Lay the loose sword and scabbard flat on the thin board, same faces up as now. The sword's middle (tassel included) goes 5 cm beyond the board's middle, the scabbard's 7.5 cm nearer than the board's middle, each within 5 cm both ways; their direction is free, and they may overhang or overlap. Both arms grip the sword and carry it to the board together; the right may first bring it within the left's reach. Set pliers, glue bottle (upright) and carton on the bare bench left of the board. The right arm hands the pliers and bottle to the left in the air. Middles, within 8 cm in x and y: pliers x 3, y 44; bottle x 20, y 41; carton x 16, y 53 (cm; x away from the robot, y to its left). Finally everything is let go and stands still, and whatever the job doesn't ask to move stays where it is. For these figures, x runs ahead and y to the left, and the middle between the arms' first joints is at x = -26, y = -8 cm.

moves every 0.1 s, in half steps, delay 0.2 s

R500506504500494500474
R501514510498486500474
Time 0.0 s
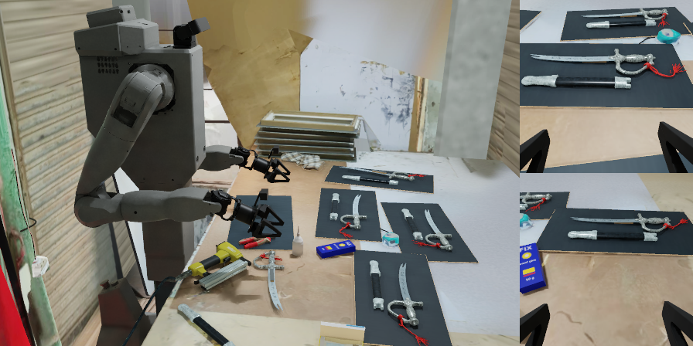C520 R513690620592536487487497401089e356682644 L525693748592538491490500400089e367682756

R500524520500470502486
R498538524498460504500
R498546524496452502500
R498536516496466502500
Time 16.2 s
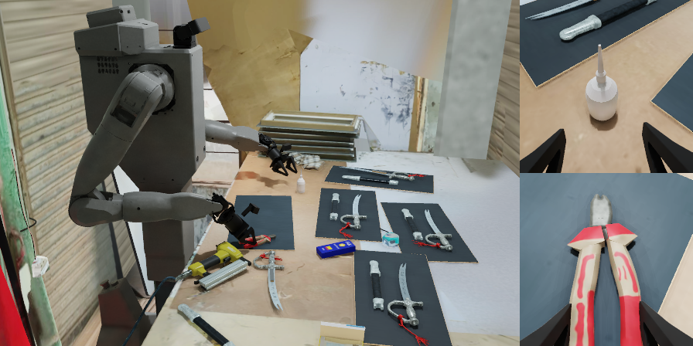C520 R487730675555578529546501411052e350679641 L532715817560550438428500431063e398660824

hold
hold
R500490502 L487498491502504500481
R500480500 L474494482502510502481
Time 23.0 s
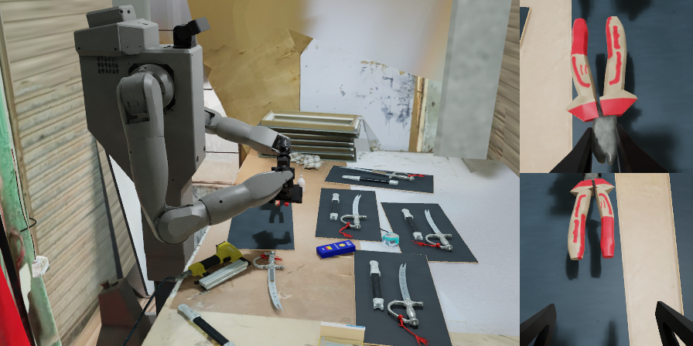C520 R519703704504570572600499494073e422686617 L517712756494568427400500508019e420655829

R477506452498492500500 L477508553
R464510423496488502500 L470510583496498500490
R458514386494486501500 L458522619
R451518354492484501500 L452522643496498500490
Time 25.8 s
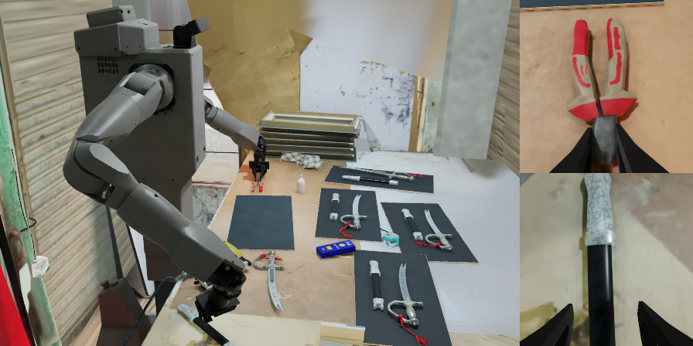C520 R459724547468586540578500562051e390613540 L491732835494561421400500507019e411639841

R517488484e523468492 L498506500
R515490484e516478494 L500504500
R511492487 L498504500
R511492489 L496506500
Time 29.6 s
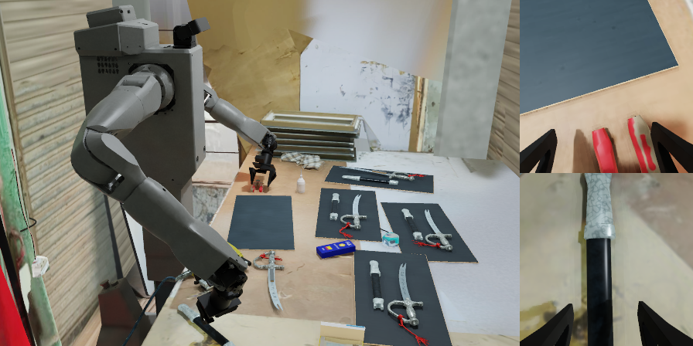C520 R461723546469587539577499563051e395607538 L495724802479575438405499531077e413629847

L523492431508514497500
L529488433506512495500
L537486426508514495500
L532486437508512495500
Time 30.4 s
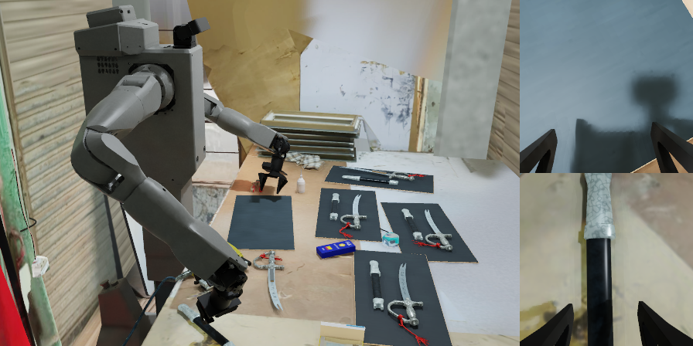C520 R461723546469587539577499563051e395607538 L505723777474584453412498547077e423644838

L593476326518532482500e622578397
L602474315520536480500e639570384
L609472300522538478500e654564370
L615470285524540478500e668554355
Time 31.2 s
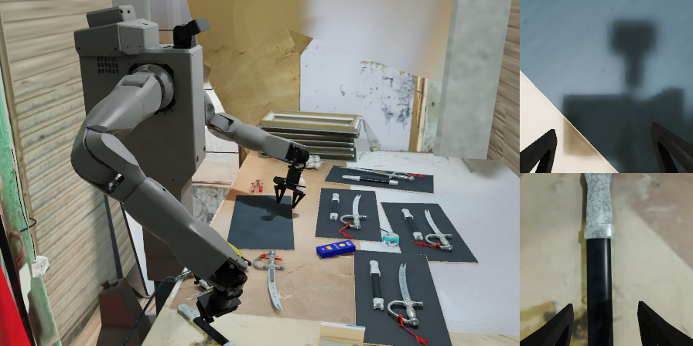C520 R461723546469587539577499563051e395607538 L522723739474593473427499568077e448661814

L642460235527550465500e696486288
L644458230526552463500e691470276
L646456226524554461500e684456265
L645454224524556459500e673444256
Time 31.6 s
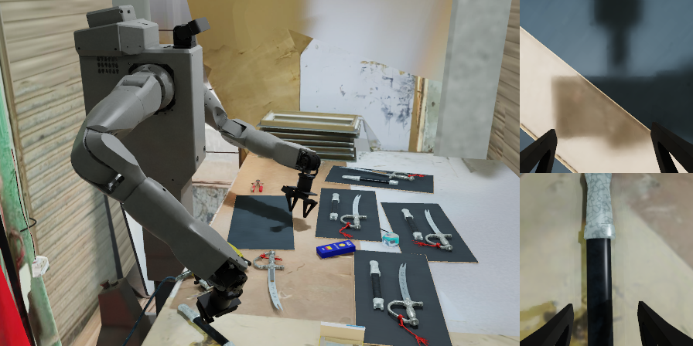C520 R461723546469587539577499563051e395607538 L534723716480597484438500578077e464664797

L642458229522554460500e654434251
L638462233522552458500e638426247
L625474260520548462500e613426264
L613482284517544466500e590428278
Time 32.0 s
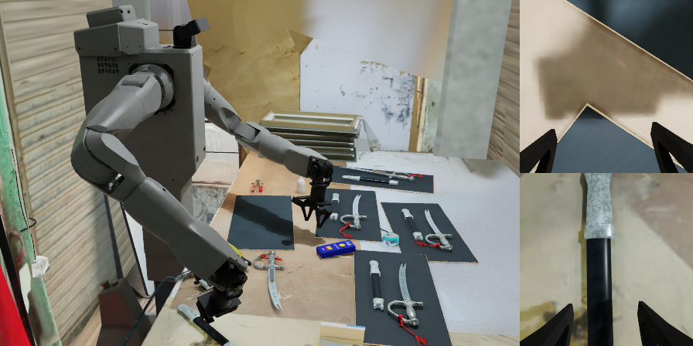C520 R461723546469587539577499563051e395607538 L547722690489599493452501588077e481661775

L591490326515536472500e566438317
L569498368512528479500e546450355
L548496413509518485500e528464401
L525494453505510491500e515478446
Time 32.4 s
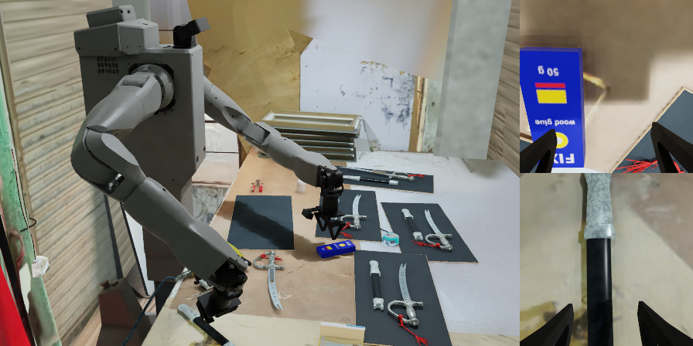C520 R461723546469587539577499563051e395607538 L559722668501600500467501594077e491656753

L507494487
L504502518
L504506524
L504506518
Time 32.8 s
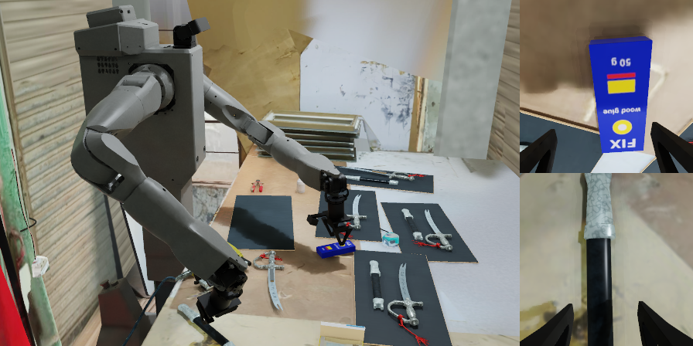C520 R461723546469587539577499563051e395607538 L564719655508600500474502597077e494651741

L501504512
L501504510
L501502508
L500500504
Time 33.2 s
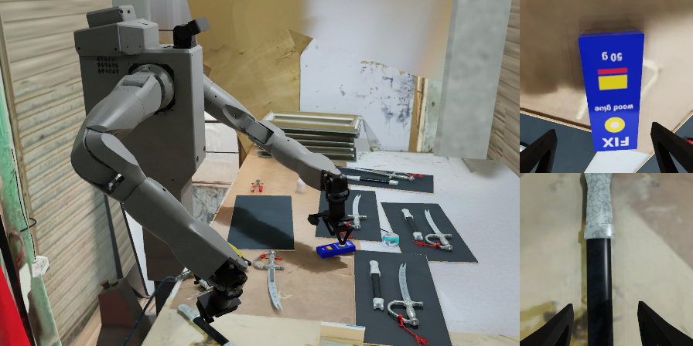C520 R461723546469587539577499563051e395607538 L565720657508600501473501596077e494651741

hold
hold
hold
R496506498 L496504500500498502500
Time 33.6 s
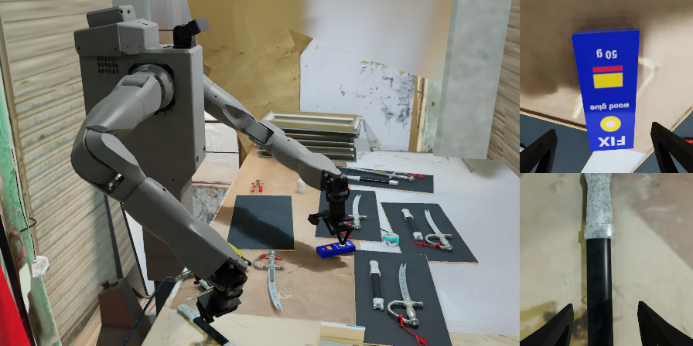C520 R461723546469587539577499563051e395607538 L565720658508600502473500596077e494651742

R494512499 L492508503498496502500
R486524501 L488520503498494500500
R485534508 L486532505500494500500
R483538514 L492540505
R482542522 L498542502
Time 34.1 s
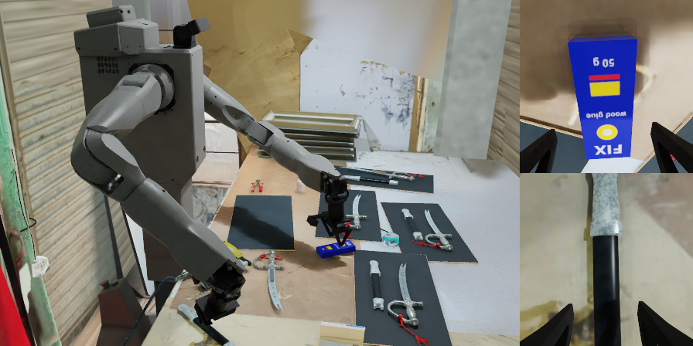C520 R459725545469587538577500563051e395607538 L563723659507600502471500596077e493652742

R484534518 L502534504
R489522511 L500522498
R497510506502500500460 L499508494500500500460
R498504502502500500460 L499500492500500500460
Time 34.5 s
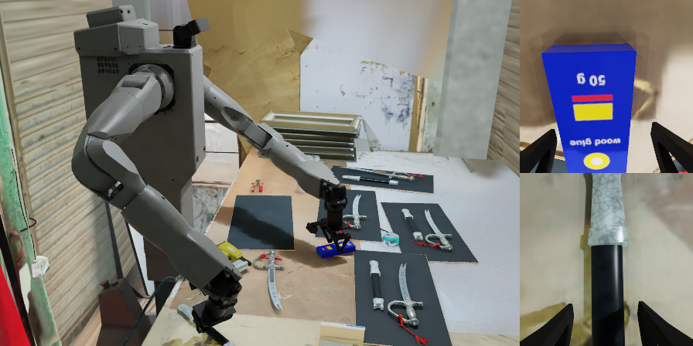C520 R457732548469587539577500564051e394611539 L563730661506600503469500595077e492654742

R498502500500500502463 L499498494500500498460
R498502500500500502476 L502498498500500498460
R498500500500500500476 L502500500500500500460
R498500498500500500476 L500500500500500500460
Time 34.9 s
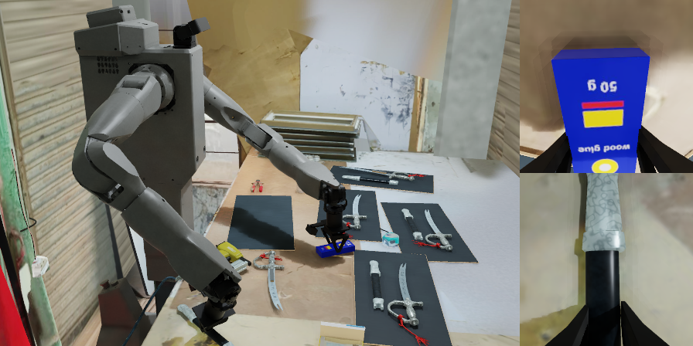C520 R456733548469587539577499564024e394612539 L563731660506600502469500595049e492654741

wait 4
R500490500 L502490500
R500482500 L502482500
R501464506 L497464506
R503448510500502500490 L495452513498498500490
R506442538500504500490 L486454544498492500490
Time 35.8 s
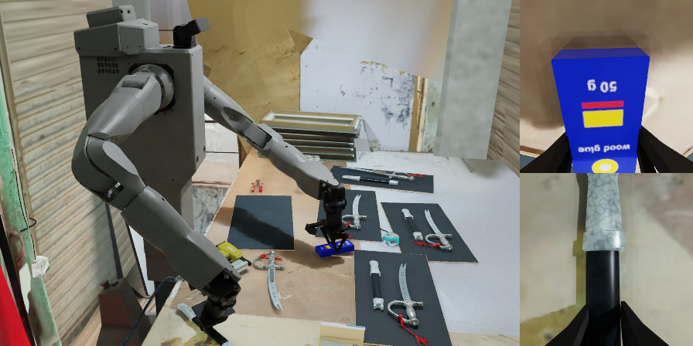C520 R456731549469586540577499563024e394610539 L562729660506600503470499596049e492654742

R506444560498506500490 L481460572500488498490
R508458600500508500490 L464478606500484500490
R510468622500510500490 L453498631500480502490
R512476636502512502490 L440512647500478502490
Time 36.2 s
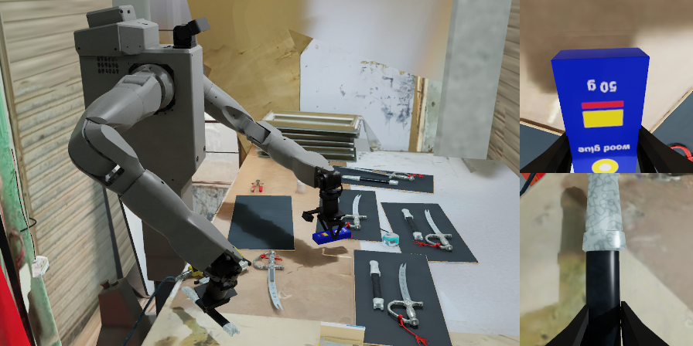C520 R458721557471587540580499560024e394600537 L559719667508600501466501594049e491655754

R513478645504512502490 L435512655502476502490e449504656
R516480645502512500490 L434506661500476502490e444492660
R519480649502512498490 L432502670500476502490e436482663
R521482651502512498490 L433498679500474500490e426474668
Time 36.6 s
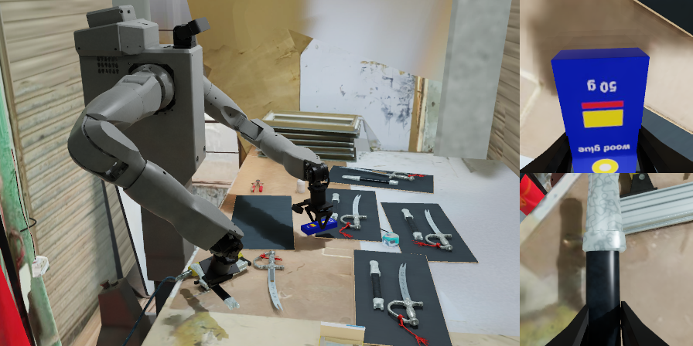C520 R460716583473587542586501552024e394600537 L549721689506600503455500589049e484657777

R519484651504512500490 L427498690500470500490e415466671
R519490653506514499490 L419500697502470500490e403458673
R521492649504512498490 L414502706502468500490e393448674
R514494597504506498490e499578526 L428504660502476502490e415456631
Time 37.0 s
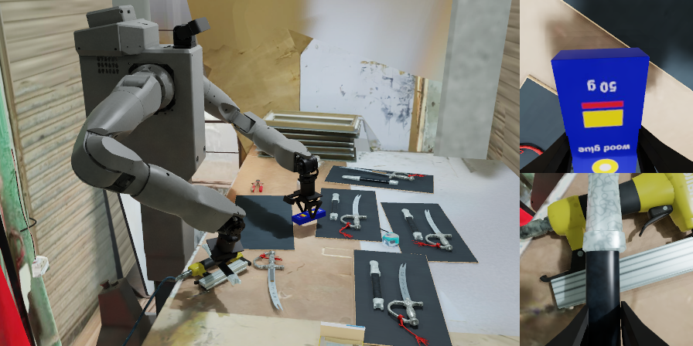C520 R463714611478587544590502543024e395611539 L542720712506600503444501583049e476655798

R513494593504506498490e499580530 L426502666502476502490e409446632
R504500562500506500490 L450498620500482500490e433456593
R500502584502506502490 L450500622502482500490e431452589
R508494576504506500490 L464500586502488502490
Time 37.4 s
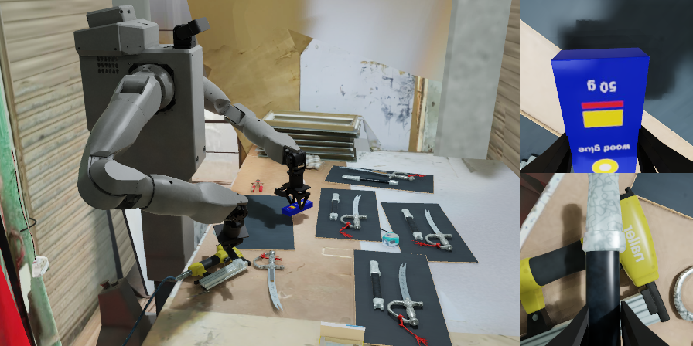C520 R467713630483587546593500536024e395627544 L532721734505600504435500576049e464649816

R515492591504506498490 L464500586502488502490
R511494571502506498490 L473500553498490500490
R516494585504506498490 L465498574498488500490
R511494571504506500490 L476500565500490500490
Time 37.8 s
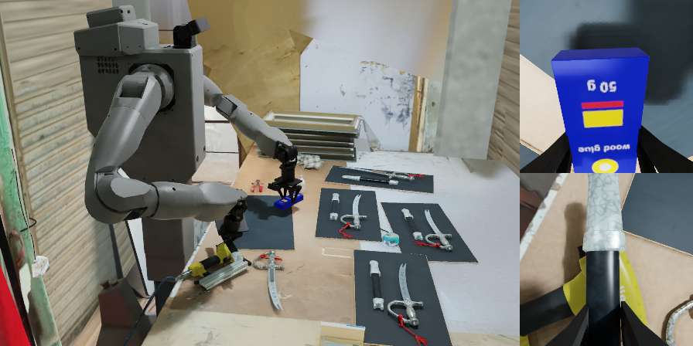C520 R467714644484587547595501532024e397638550 L524722752505600505428500570049e453642829

R513494591504506500490 L467498590502486502490
R509492573502506500490 L472500565502490502490
R515492587502506498490 L461500576500488502490
R511492573502506498490 L472500563502490500490
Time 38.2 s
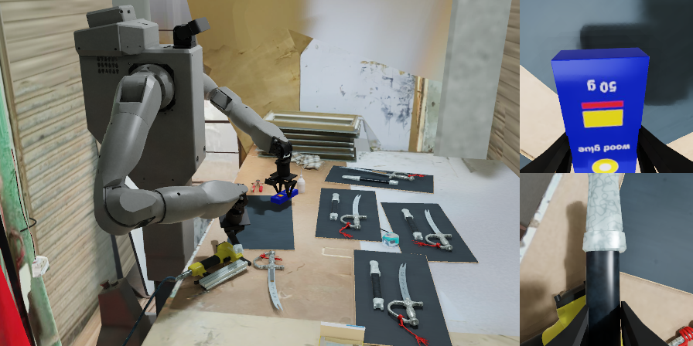C520 R469714658486587548596501527024e400650558 L520721765505600504423501564049e446634837

R515494589504506498490 L466498584502488500490
R509496573504506500490 L477500567502490500490
R516498597502508498490e521568574 L470498585500486502490
R513498569502506498490 L478498564500490502490
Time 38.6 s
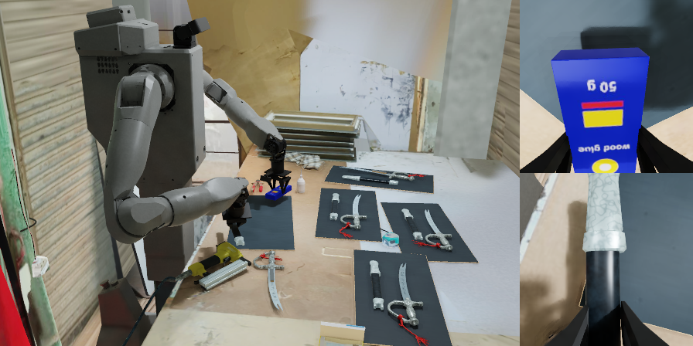C520 R471714673488587549598501522024e403660567 L514722778504600505419501559049e439625844

R516502603502510498490e524564580 L475496589502488500490
R515508631502512500490 L468498620502484500490
R520512657502514500490e535582631 L470500644502478502490
R523512675506516499490e533584651 L480500665506478503490
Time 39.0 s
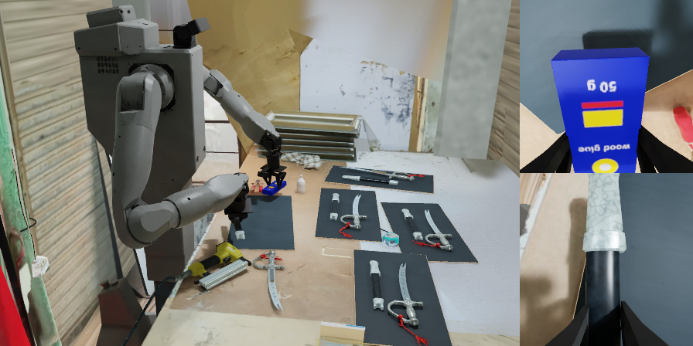C520 R472715687491587548599501517024e407670578 L510722791505600503415502552049e434615849

R526516680504516500490e528578662 L511498650504478502490
R527520686504518500490e521572675 L528496638502480502490
R523532675502516500490e509562670 L552502619500482498490
R518542663502514500490e496554663 L561508610500482498490
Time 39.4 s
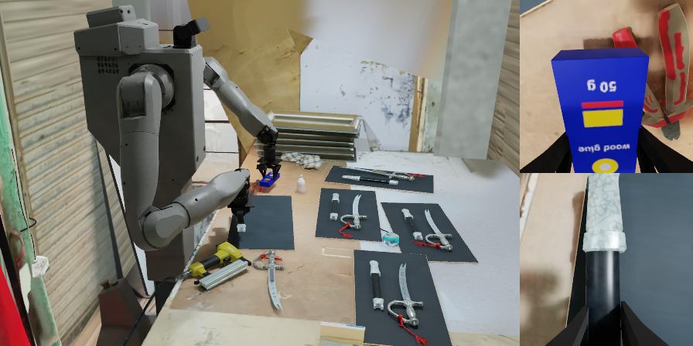C520 R475719708495587549600501509024e411681597 L506723821501600507408498539049e428603853

R511550628502512500490e481540635 L552522581500484498490
R501556592502508500490e470528605 L539536550498490498490
R491546553e467518568 L518542514
R490526521 L508544499e503546488
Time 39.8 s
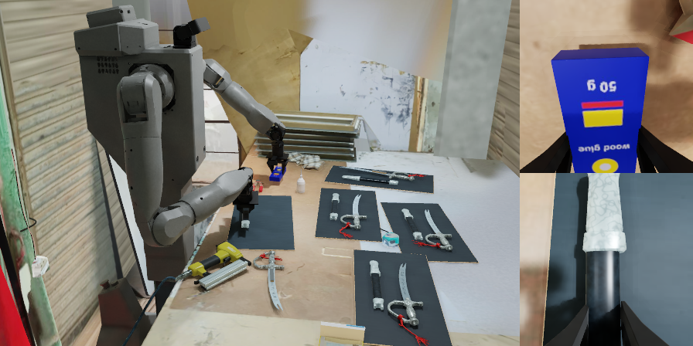C520 R480726728500587550600499501024e411688617 L517725843502600508404499528049e430606852

R502510498 L501530494e497534492
R511502493 L500522496e497524494
R506498497e487502513 L482524502
R502496502e485504514 L486512501
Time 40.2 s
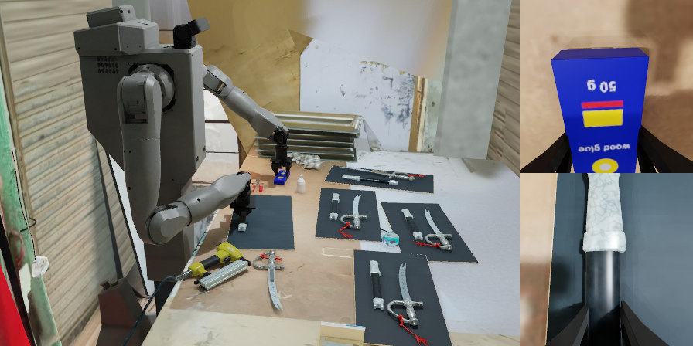C520 R477731734499586551600501501024e406690625 L521730843504600506404502527049e431612851

L492506499
R493498507 L494506499
R498498504 L494506499
L494506499
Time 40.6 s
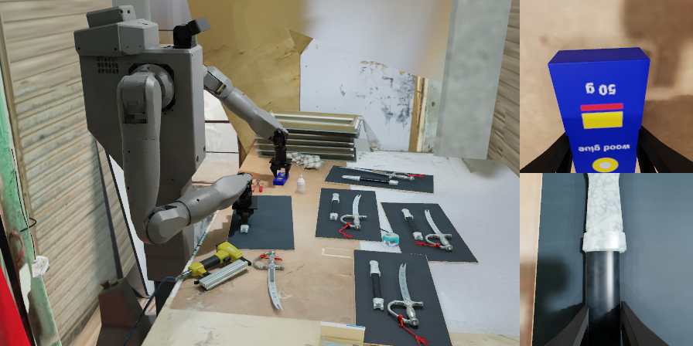C520 R479732732500587549600500500024e405690625 L520731843504600506404502527049e431613850

L494504499
L494504499
L496504500
L496504498
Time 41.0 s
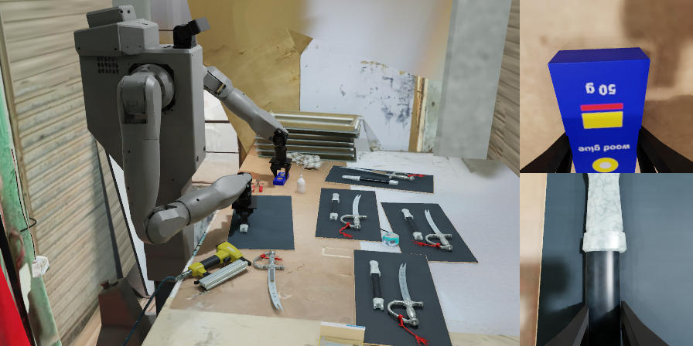C520 R479731733500587550600500500024e405690626 L520731843503600506404502527049e431613850

L496504498
L496504498
L496504498
L496504500
L496502500
L496502498
L496502500
L496502500
R500496498500500500528 L496502500500498500530
R500494496500500500528 L498502500500500500530
R501478488500500500524 L498496500500500500526
R500466480500500500506e484500502 L514478499500498498507
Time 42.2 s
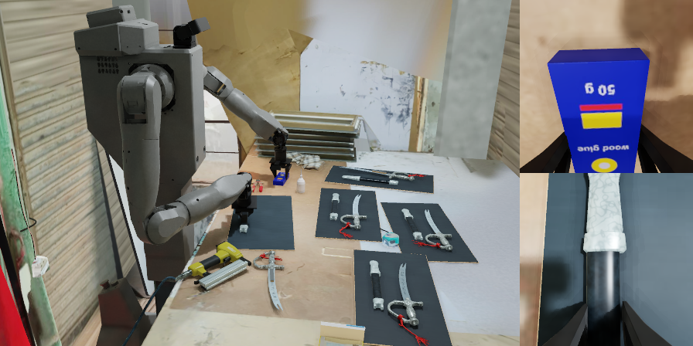C520 R479731733500586550600500501036e405690626 L519733843502600506404500527061e431613850

R506452459e481498488 L518454498
R508448439 L518436494
R503458413500498502494 L512422479499498494500
R515466388498498500494 L506418463497498494500
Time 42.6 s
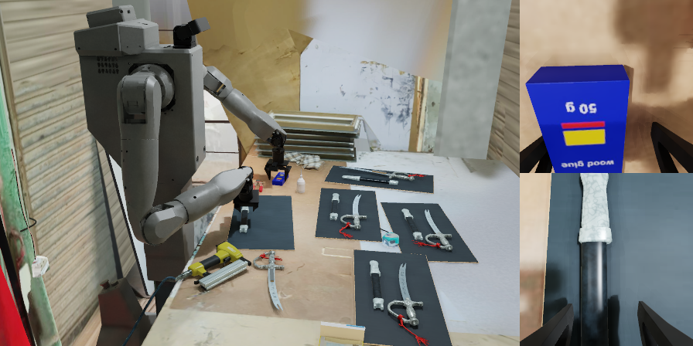C520 R480722728501586551600499500051e403690624 L516732842499600505404497527077e430612851

R530478362e479480426 L496434424494498497500
R526486357496498500500e475478426 L490450399492496497500
R520492359498498500500 L489464372490494499473
R509494366498494502500 L490472360488494499473
